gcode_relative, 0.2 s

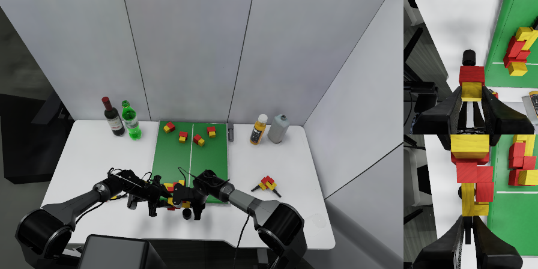R 216 -26 118, -1 15 -99, 100 1 -1, 11. L 218 72 142, 1 -60 -80, 100 1 0, 28. Camera -88 -39 1027, 57 0 -82, 4 -100 3

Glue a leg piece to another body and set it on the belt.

T1 G91 G1 X18.1 Y-16.8 Z0.1 A-0.2 B-0.1 C0.0 S0.0
T2 G91 G1 X18.3 Y-17.0 Z0.4 A-0.2 B-0.4 C0.1 S0.0
